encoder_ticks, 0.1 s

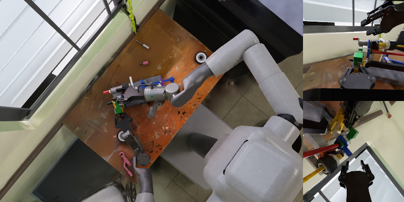R joints 72 27 -102 -95 -64 23 26, 538 87 211, 74 58 -34, -31 75 58, 48. L joints -27 48 80 -86 -51 -37 24, 501 151 86, 93 -37 -4, -37 -93 6, 15. Camera 368 78 1330, 3 -6 -100, -78 -62 1
2871,2353,882,965,1325,2310,2343,48,1739,2590,2958,1070,1465,1629,2324,15

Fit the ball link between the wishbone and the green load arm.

2871,2353,882,965,1325,2310,2343,48,1742,2579,2965,1081,1515,1625,2357,0
